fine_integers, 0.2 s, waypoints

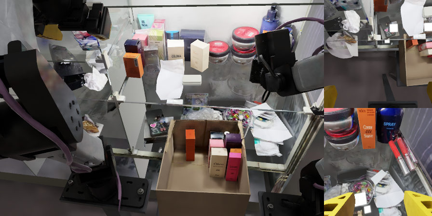R 355 -171 109, 84 -19 -50, -19 -98 6, 51. L 197 278 305, 47 1 -88, 2 -100 0, 94. Camera -243 5 552, 68 18 -71, 16 -98 -8
35485,-17093,10913,25974,-2034,14802,5075,19658,27809,30473,-30412,-266,-7548,9440

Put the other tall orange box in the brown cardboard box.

40575,-16601,12561,26097,-1690,15859,5056,19655,27803,30476,-30414,-268,-7548,9440
